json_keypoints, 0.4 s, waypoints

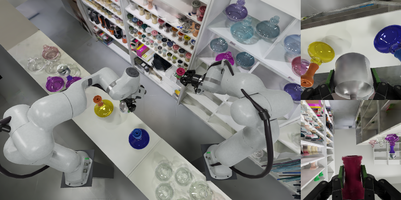R 536 -251 212, 58 72 -38, -78 62 0, 38. L 297 125 247, -11 22 -97, -81 -58 -5, 77. Camera -149 -26 1308, 41 -1 -91, -4 -100 -1
{"right": {"points": [466.6, -337.7, 257.5, 558.3, -269.0, 211.7, 513.0, -232.9, 211.7]}, "left": {"points": [309.6, 98.4, 363.6, 257.3, 97.0, 245.2, 336.3, 153.7, 249.6]}}

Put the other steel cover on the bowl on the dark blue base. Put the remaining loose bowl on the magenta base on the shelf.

{"right": {"points": [514.9, -455.3, 307.3, 607.8, -393.1, 262.5, 595.3, -377.6, 262.5]}, "left": {"points": [180.0, 45.7, 384.1, 144.3, 61.4, 267.1, 198.6, 80.7, 267.3]}}
